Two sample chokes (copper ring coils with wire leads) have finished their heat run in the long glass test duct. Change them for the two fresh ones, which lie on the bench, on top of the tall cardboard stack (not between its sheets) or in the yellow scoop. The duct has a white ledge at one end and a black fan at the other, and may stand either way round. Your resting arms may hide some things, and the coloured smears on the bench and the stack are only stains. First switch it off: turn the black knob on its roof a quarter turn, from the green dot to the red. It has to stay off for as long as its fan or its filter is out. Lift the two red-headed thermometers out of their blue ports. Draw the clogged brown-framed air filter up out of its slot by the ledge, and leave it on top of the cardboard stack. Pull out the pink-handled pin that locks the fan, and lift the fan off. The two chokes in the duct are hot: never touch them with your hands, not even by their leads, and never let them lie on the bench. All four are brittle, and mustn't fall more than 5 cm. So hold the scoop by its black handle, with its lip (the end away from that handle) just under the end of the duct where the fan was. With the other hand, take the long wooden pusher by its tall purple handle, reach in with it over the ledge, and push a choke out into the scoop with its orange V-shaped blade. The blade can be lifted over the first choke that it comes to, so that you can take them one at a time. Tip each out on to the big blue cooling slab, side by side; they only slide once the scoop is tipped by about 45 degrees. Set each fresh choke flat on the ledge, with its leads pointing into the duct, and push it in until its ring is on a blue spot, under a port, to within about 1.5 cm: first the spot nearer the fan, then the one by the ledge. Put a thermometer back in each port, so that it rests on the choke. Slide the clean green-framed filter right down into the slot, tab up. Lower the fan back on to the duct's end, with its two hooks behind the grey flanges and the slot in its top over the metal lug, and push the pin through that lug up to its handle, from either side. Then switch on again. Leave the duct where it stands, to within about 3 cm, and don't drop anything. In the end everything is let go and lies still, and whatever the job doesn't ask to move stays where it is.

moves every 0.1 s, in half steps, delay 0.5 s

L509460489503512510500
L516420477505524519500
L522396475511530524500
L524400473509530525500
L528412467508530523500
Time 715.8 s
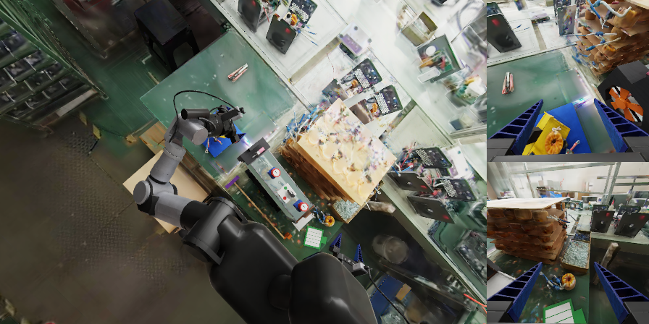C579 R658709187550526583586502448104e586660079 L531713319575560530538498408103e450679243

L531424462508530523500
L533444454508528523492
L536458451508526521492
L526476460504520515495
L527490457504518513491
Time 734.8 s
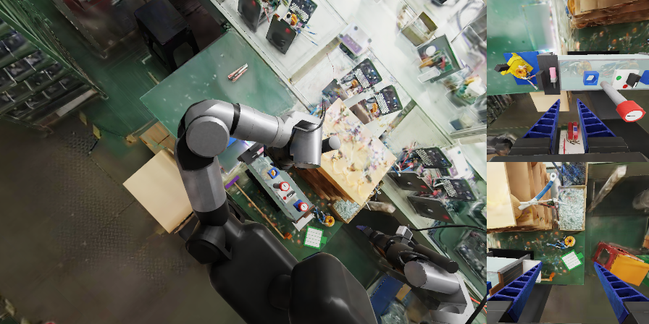C579 R662692195514597518568504426104e632596131 L552685274497600498564500423035e494598280

R437492534489502511494
R436496530491500507492
R436498530495500504493
R431500530497498505500
R456498521
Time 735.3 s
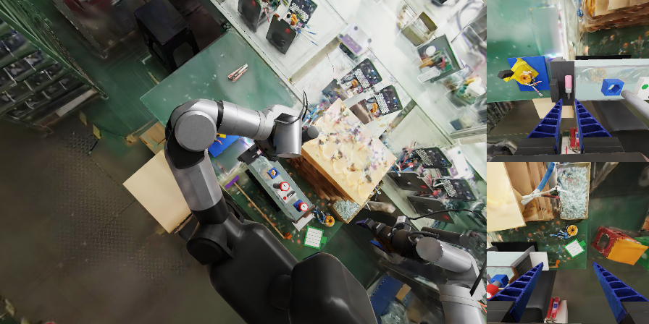C579 R656689200501600502564501423098e632594147 L547693283500600500564500423026e488603282

R455498519499498502492
R442500524497500503492
R429500530497498503495
R456500521
R456498521499498502492
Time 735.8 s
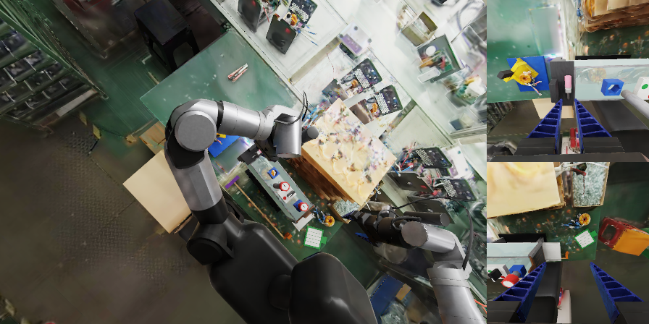C579 R640688207495600496563500422088e629592157 L547693283500600500563500423026e488603282

R442500524497500503492
R429498530e492504529
R455498519499498502500e502508514
R453500517497498505493
R442502524497500505493
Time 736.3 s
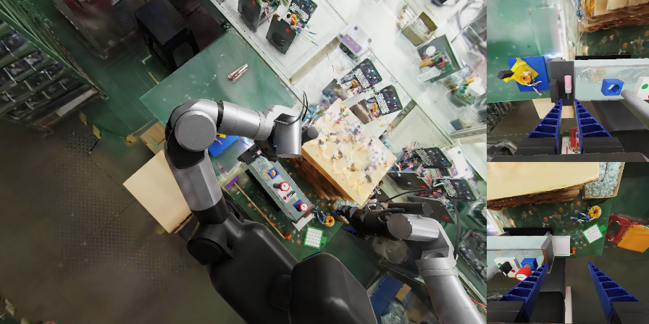C579 R627688213492600494563500422079e626590163 L547693283500600500563500423026e488603282

R435500528499498502495
R456498521
R464498518499500502492e502514516
R465500516499500502493e509518516
R464500514
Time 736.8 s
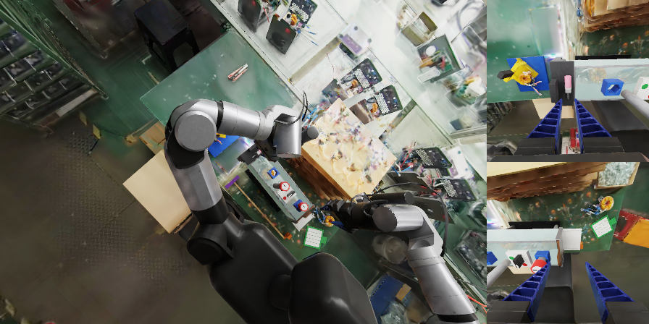C579 R613688218490599491563500422069e624591169 L547693283500600500563500423026e488603282

R472500512
R478500510499500502500
R482498509e505514511
R485500506e510516507
R487500506
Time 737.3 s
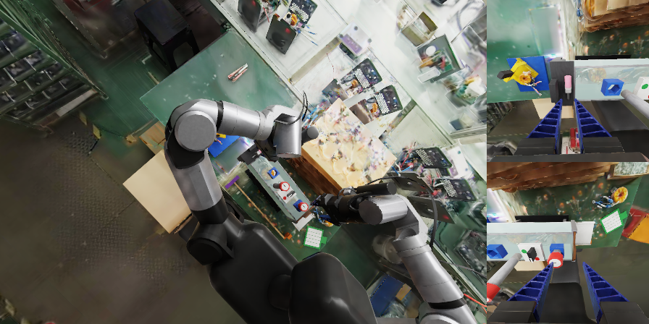C579 R602688223488599490563500422060e622593175 L547693283500600500563500423026e488603282

R489500505
R488500503
R488500503
R489498505e508514506
R493498504e510514506
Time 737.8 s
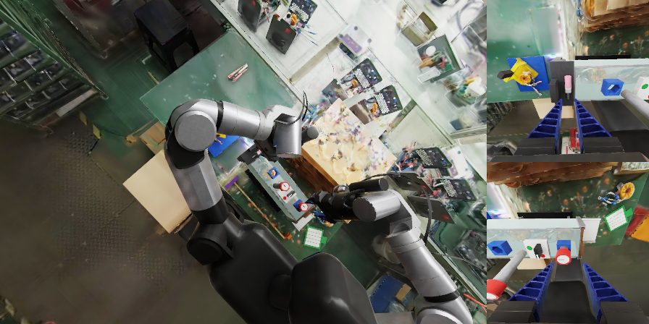C579 R597688225487599490563500422060e622594177 L547693283500600500563500423026e488603282

R496500501
hold
hold
hold
R498512499499496502500
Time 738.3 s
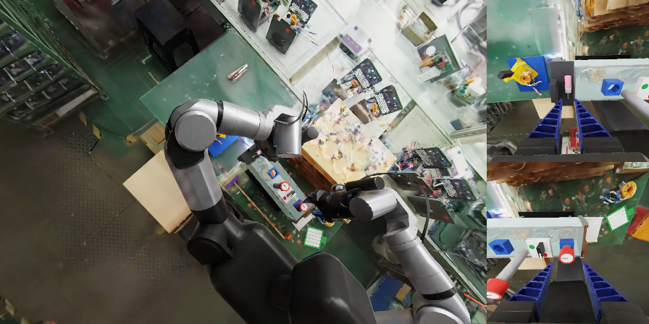C579 R595688226487599489563500422060e622596178 L547693283500600500563500423026e488603282

R493524498499492502500
R491528498500490500500
R495516497500494500500
R497514497e511516503
R498516499e513520503
R495514495
R497512497
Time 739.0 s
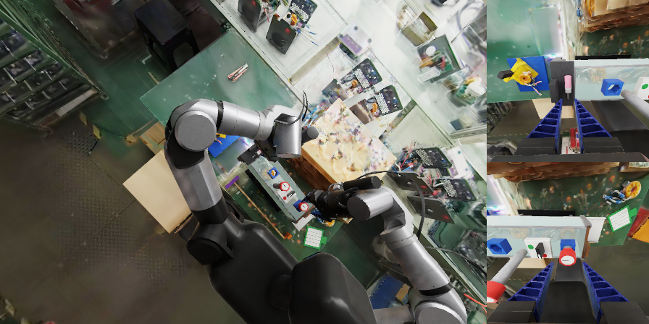C579 R595691226487598489566500425060e623598179 L547693283500600500563500423026e488603282

R498512499
R498514499
R499510496
R499506496499500498461e509514502
R499502498499500498461e508514500
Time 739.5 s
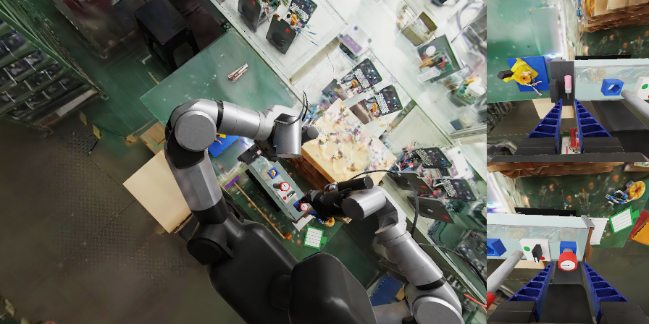C579 R594694226487598489567500426060e625601180 L547693283500600500563500423026e488603282

R498500499499498502475
R500500500498500501485
R498500501500500500485
R498500499500500500485
hold
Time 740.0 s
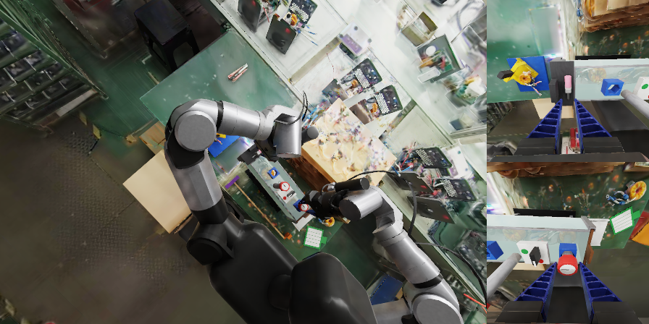C579 R594696225488599489567500426041e626602180 L547693283500600500563500423026e488603282

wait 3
R500470500
R500440500
R500426500
R501428502
R501428504
R503426503
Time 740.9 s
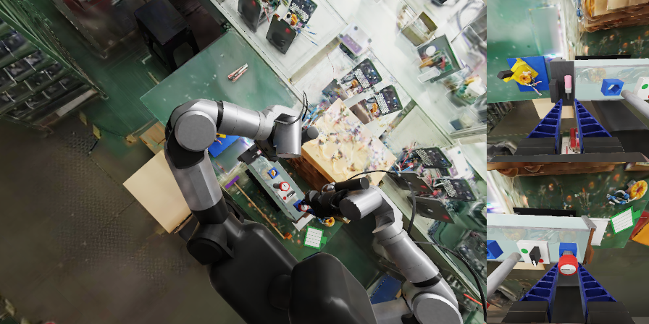C579 R594696225487598488567500426036e626603180 L547693283500600500563500423026e488603282

R476444503
R451464501
R456482500
R469504500
R471520500e501510512
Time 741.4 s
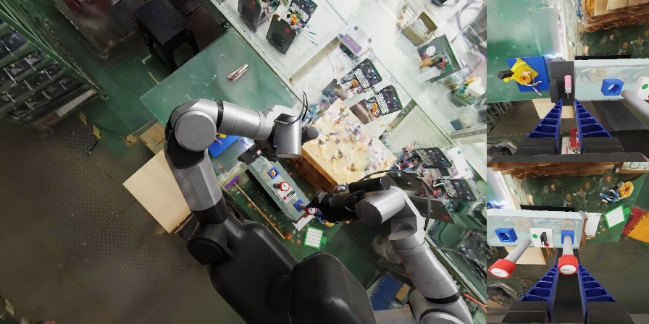C579 R593678225487598487567499426036e624597177 L547693283500600500563500423026e488603282

R472522497e501510512
R484522500
R496522501
R502520499
R502512499
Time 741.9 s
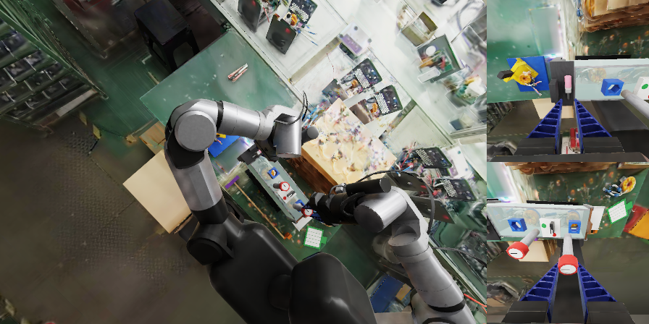C579 R585673225487598488566500425036e620593177 L547693283500600500563500423026e488603282

R500512500
R500514500
R502516499
R502516499
R500514500
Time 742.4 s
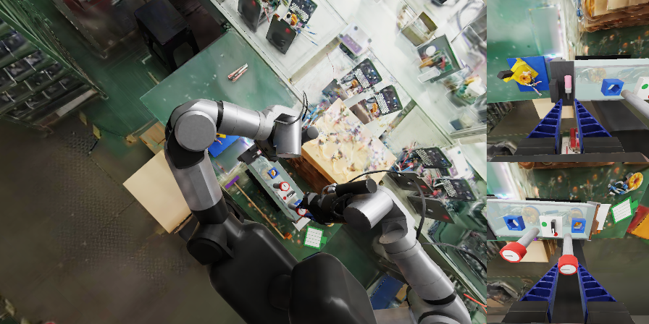C579 R582677225487598488567500426036e621595179 L547693283500600500563500423026e488603282

R500508500
hold
hold
hold
hold
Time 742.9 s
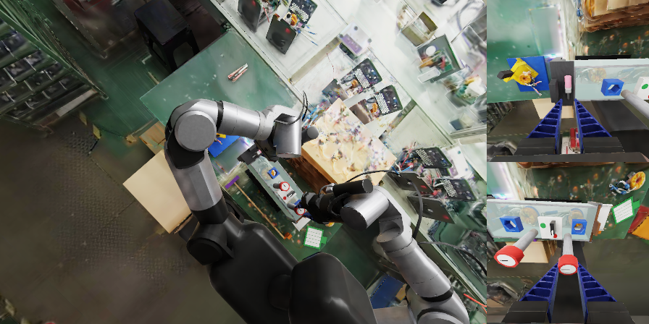C579 R582680225487598489567500426036e621596180 L547693283500600500563500423026e488603282

hold
hold
R500500500500500500523
R500500500500500500523
R500500500500500500517
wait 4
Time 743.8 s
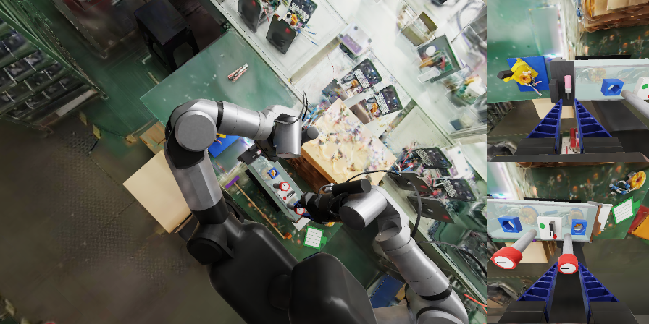C579 R582681224487598488567500426048e621596180 L547693283500600500563500423026e488603282

R505470503
R508440508
R509438510504512507500
R508456506504524515500
R510478497501530518500
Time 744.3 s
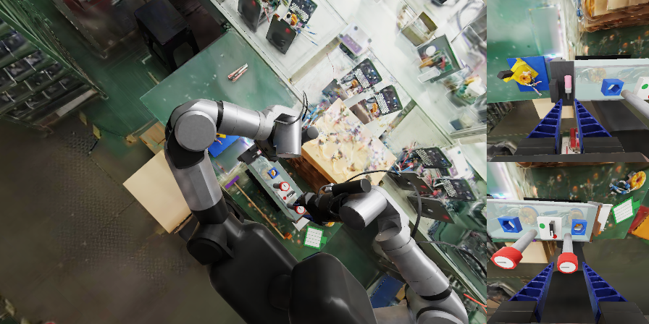C579 R582681224487598488567500426058e621596180 L547693283500600500563500423026e488603282

R507492496502532520500
R509500493502532520500
R508500492501532518500
R506500492501532518500
R506500492502532520500
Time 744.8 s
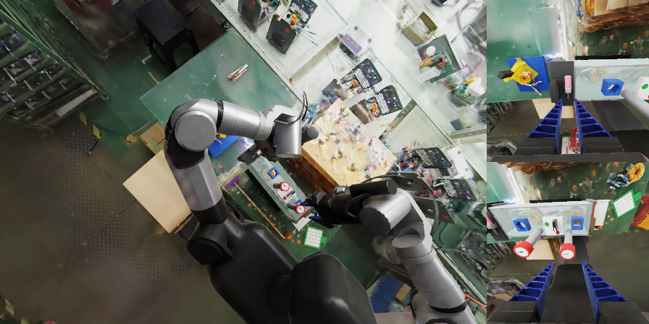C579 R584670225479597491558505419058e623595175 L547693283500600500563500423026e488603282

R508500492502532520500
R508500492502530520500
R508502492502530520500
R508504492500532521500
R511508489500532521500
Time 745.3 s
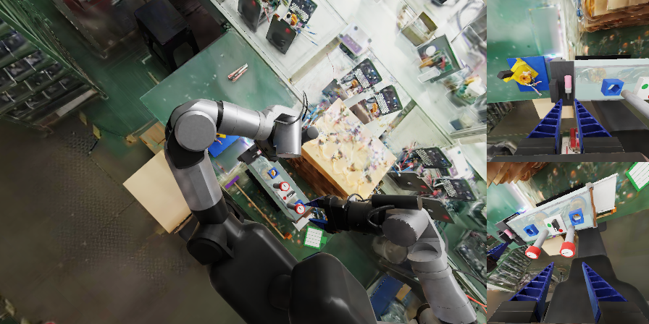C579 R585670225461592502530514406058e632598163 L547693283500600500563500423026e488603282

R513512486501532518500
R514518484501532518500
R516522483502532520500
R520528482500532521500
R521532480500532521500
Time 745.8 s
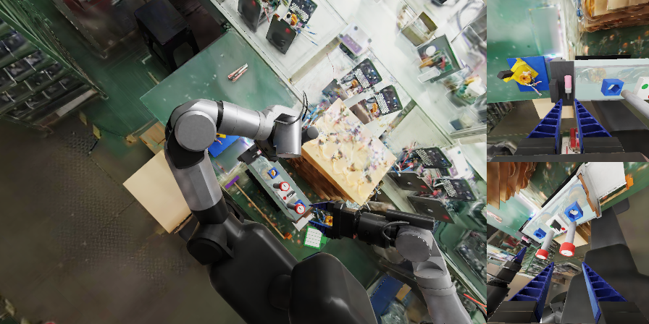C579 R587670223447583516499518402058e637602149 L547693283500600500563500423026e488603282

R525538477502532520500
R528542475502532520500
R528546474500532521500
R530550473500532521500
R528546475501530518500
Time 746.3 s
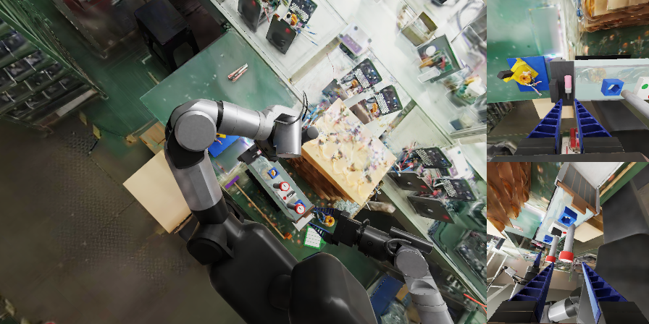C579 R592675220441573534467517407058e640608133 L547693283500600500563500423026e488603282

R525540478500526516500
R520532482499520513500
R511518489500512506500
R510514493500510506500
R510514491500510506500
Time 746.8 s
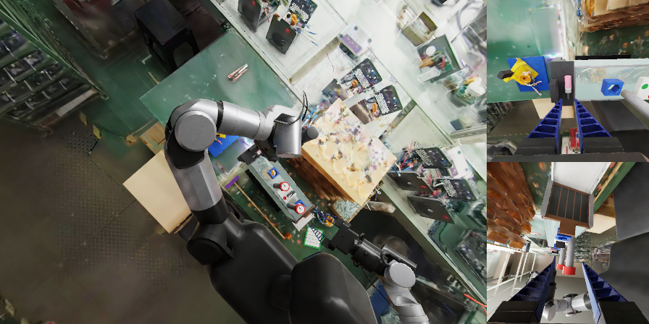C579 R600686215441562553439510421058e639616119 L547693283500600500563500423026e488603282

R514516490500510506500
R510512493501508504500
R509512493501508504500
R509510495501508504500e496514487
R509510493499506504500e496514487
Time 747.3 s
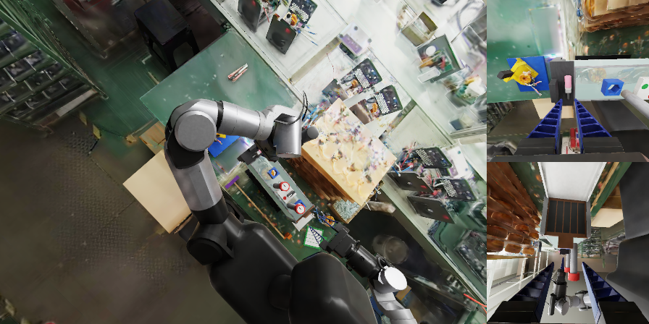C579 R604693211444556561428504430058e637619113 L547693283500600500563500423026e488603282

R512506497501506504500
R506504498
hold
hold
hold
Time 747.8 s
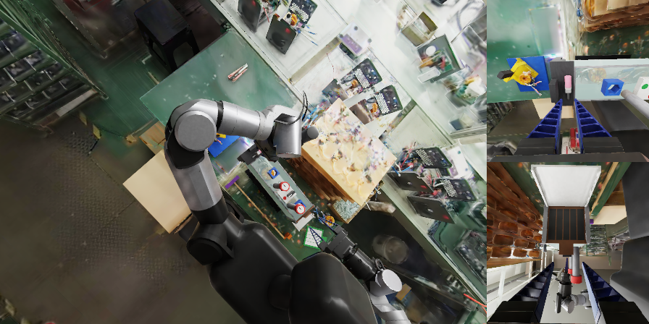C579 R606696210446554565424501436058e637621111 L547693283500600500563500423026e488603282

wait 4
R493508510
R485516521
R477516523
R485508513
R488506510
R489508511e504520501
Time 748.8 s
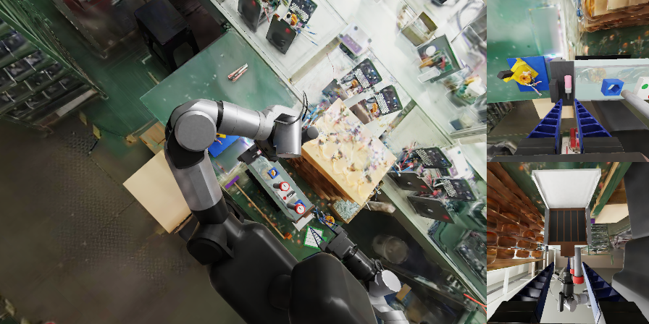C579 R607697210447553566422500437058e637622111 L547693283500600500563500423026e488603282

R487508512e504524499
R489506511
R488506510
R490506509
R490508509
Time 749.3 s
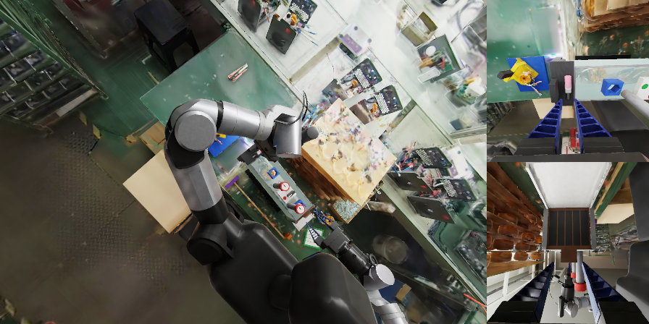C579 R604700214447553566422500437058e639624114 L547693283500600500563500423026e488603282

R491506507
R494504502500500500465
R498502499500500500465e498510494
R496500499498500501478e498510494
R498498501500500500488
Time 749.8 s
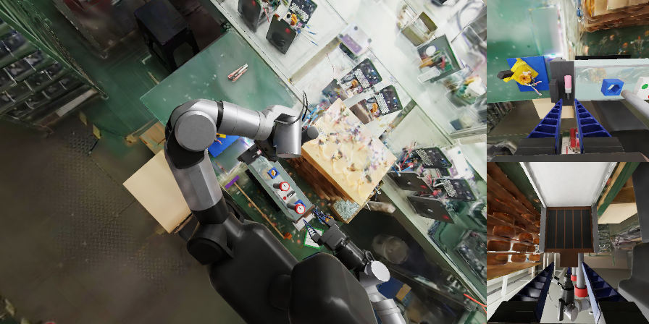C579 R602702217447553566422500437058e640628115 L547693283500600500563500423026e488603282

R498500501500500500488
R498500501501500502488
hold
hold
hold
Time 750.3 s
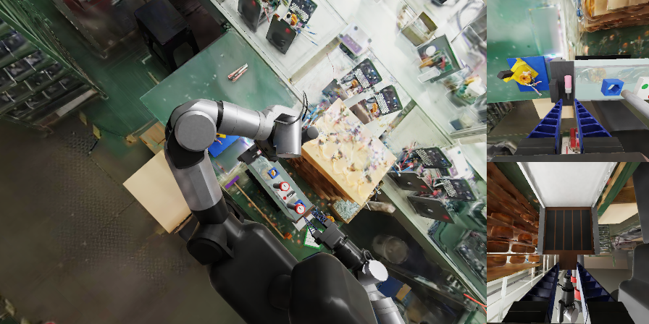C579 R601703217447553566422500438036e640630115 L547693283500600500563500423026e488603282

hold
R498462501
R498424501
R498404501
R498406501
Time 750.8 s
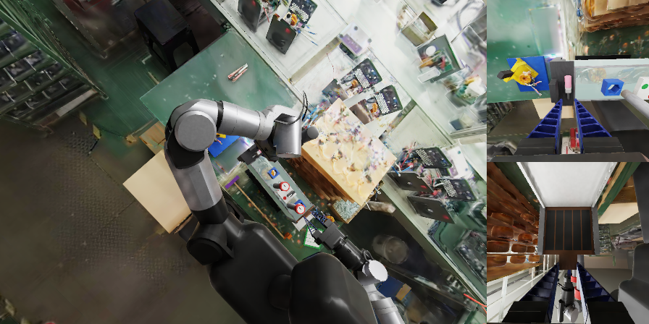C579 R601703217447553566422500438036e640629114 L547693283500600500563500423026e488603282

R498408501
R500408500
R504430501500490485490
R509452504499482475490
R515472510500478471490
R517488510499476467490
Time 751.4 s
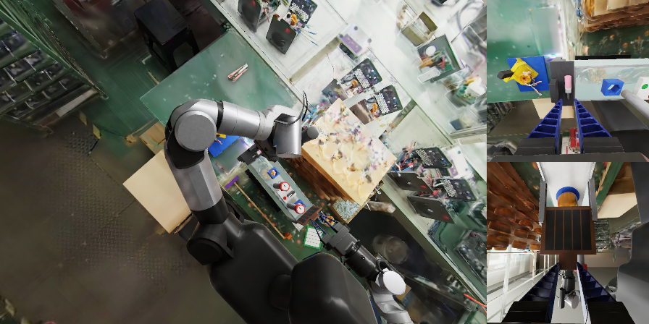C579 R601684217447553566422499438036e636621110 L547693283500600500563500423026e488603282

R517494510499478467490
R517494510501478466490
R517494510499476467490
R515494510500476469490e509478541
R516494512500476469490e505472540
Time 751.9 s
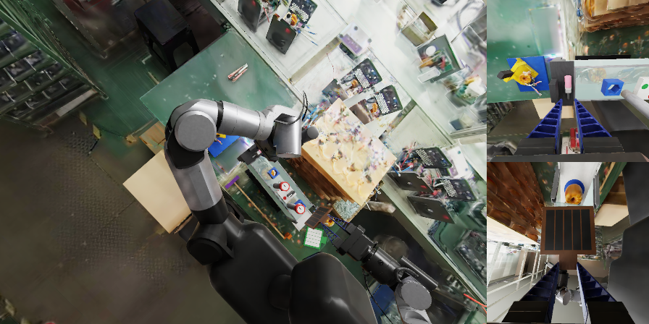C579 R603671217448563558431510428036e635616111 L547693283500600500563500423026e488603282

R519500507497478468490
R519496509499476467490
R519496507499476467490
R517494510499476467490
R515494510499476467490
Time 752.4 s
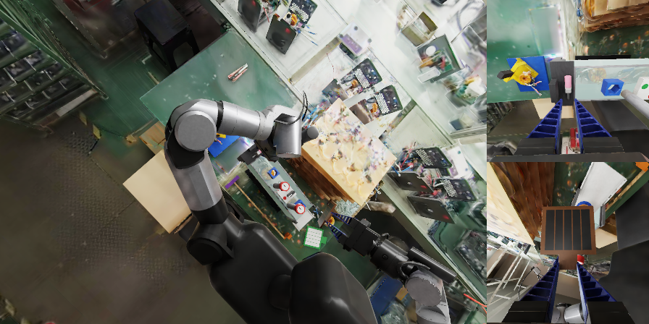C579 R607670220457577547454527415036e639613120 L547693283500600500563500423026e488603282

R515494510499476467490
R517494510499476467490
R517496510499476467490
R517496510499478467490
R517496510499476467490e490472530
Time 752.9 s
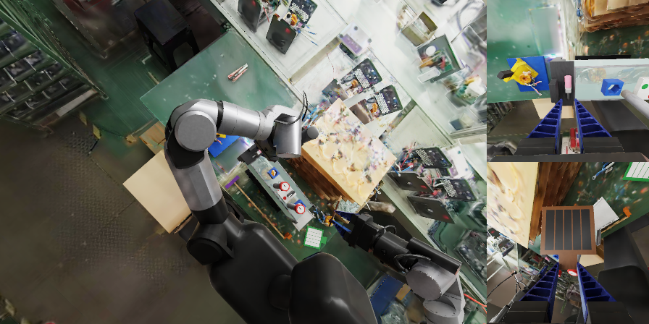C579 R612670221473588538483534408036e640609130 L547693283500600500563500423026e488603282

R520498511497474468490e488474530
R529504515497476466490
R533506522497478468490
R541512528497478468490
R549516534497478468490
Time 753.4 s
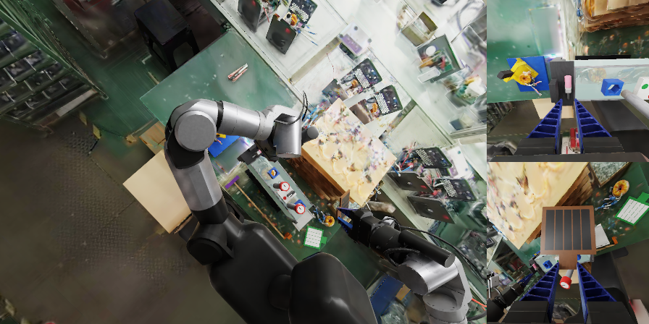C579 R616670224493594533513534407036e639605138 L547693283500600500563500423026e488603282

R552520537498480471490
R555522541499482475490
R551522535498486480490
R551522535499488482490
R553524541498486480490
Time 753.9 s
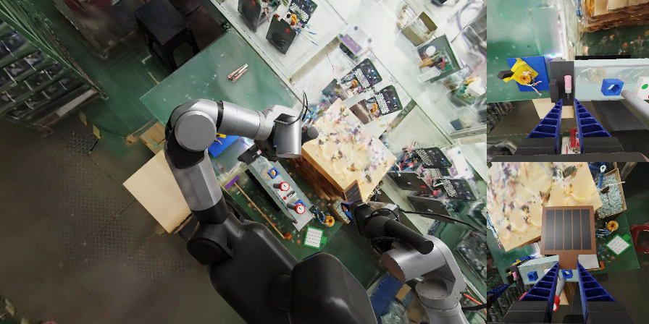C579 R625671230514594532543523413036e637601147 L547693283500600500563500423026e488603282

R555526543498486480490
R536518525499492488490
R530520519499494490490
R531524522499492488490
R529528521497494490490
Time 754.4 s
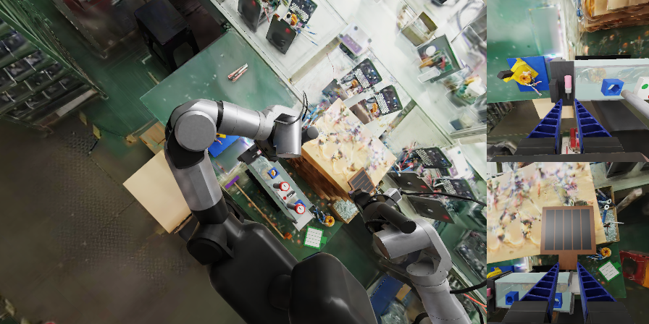C579 R638677240529589534560511421036e637603156 L547693283500600500563500423026e488603282

R526520518500494492490
R517512510500496494490e496498507
R509514502e497496505
R504514501
R502516499
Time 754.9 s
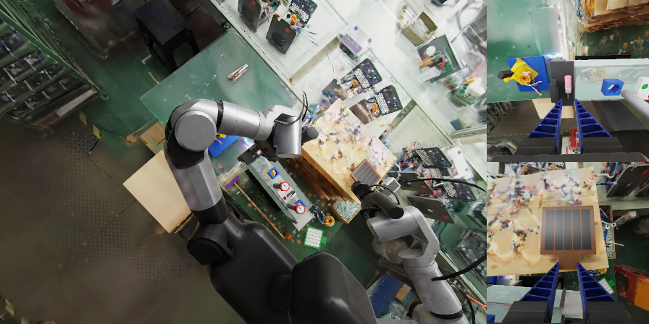C579 R647682247536586536567503426036e637606162 L547693283500600500563500423026e488603282

R502516499
R502516499
R502514499
R499514498
R500510500
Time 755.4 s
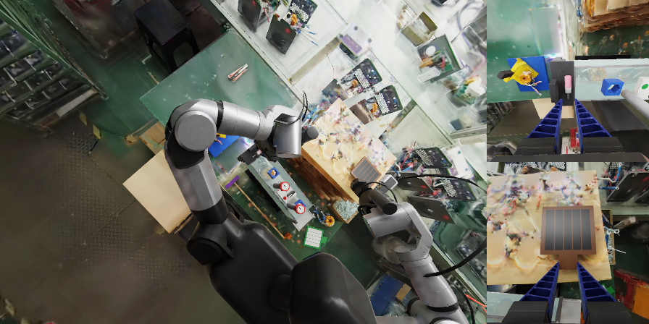C579 R650686249538585537569500428036e637607164 L547693283500600500563500423026e488603282

R502506499
hold
hold
hold
hold
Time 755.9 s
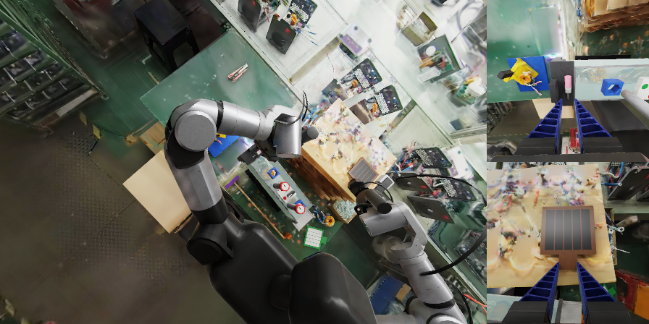C579 R650689249538585537569500428036e637608165 L547693283500600500563500423026e488603282

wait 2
R500500500500500500526 L518510514
R500500500500500500526 L535522530
R500500500500500500518 L525532522
L506538507
L498540501
L498540499
R494484493 L498524499499500502474
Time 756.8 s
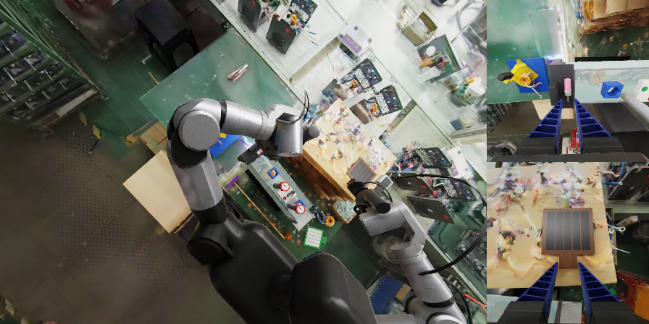C579 R650690249538585537569500428050e638609165 L550695284501600500563500422026e490603282

R488472487 L496508499499500502474
R486468487 L498502501500500500487
R487474491 L498502501500500500487
R490478493 L499502498500500500487
R492482494 L499502498
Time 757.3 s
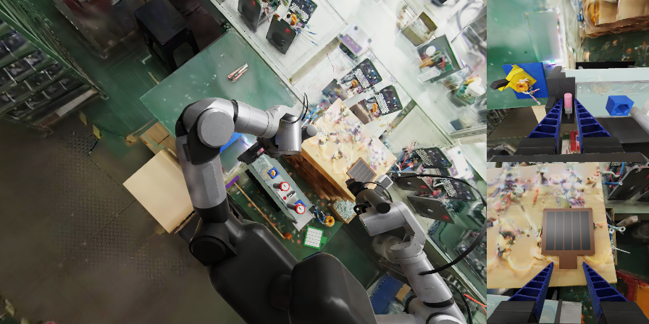C579 R649690249538585537569500428060e637608165 L552703286501600500563500423020e495604284

R493486496
R495488495
R495488495
R495488495
R495488495
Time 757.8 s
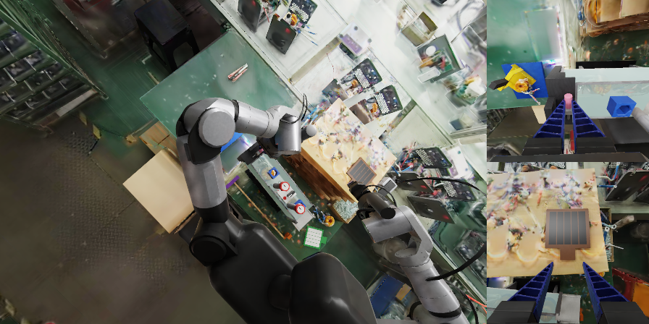C579 R647684246538585537569500428060e637605162 L552704286500600500563500423014e496605284

R495490497 L499500498
R498494499 L499500498
L500502500
L500502500
hold
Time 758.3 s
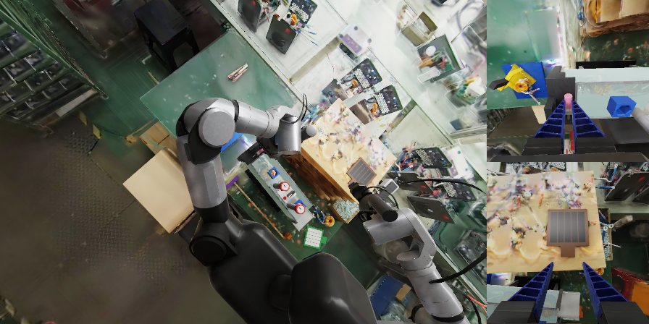C579 R646681245538585537569500428060e637604161 L552704286500600500563500423014e496605284

hold
L521500517
L543500534
L554500543
L554498545
L547492512
L540486479
L514488453
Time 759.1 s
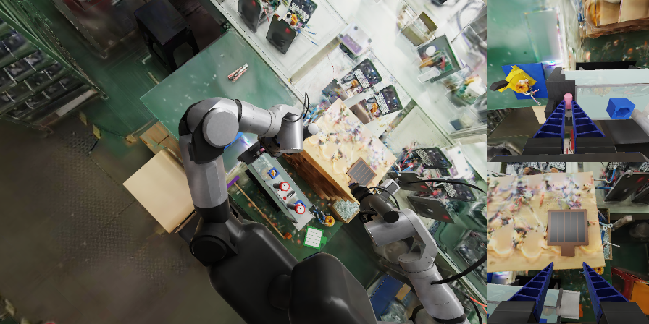C579 R646681245538585537569500428060e636604160 L554704288500600499563500422014e499605284

L493490446
L490496463
L486498473
L480500474
L482500472
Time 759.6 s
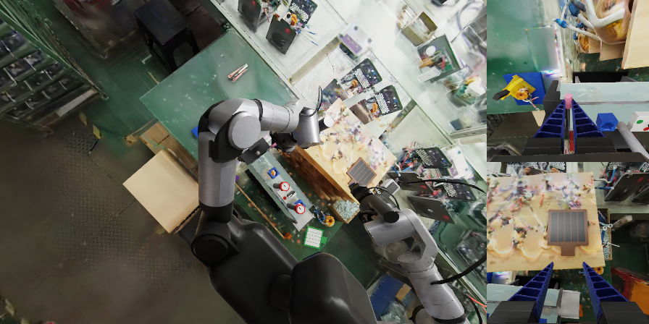C579 R646680245538585537569500428060e636604160 L565703291500600500564500423014e509605284

L485502477
L489500482
L491500490
L495504495
L497508497
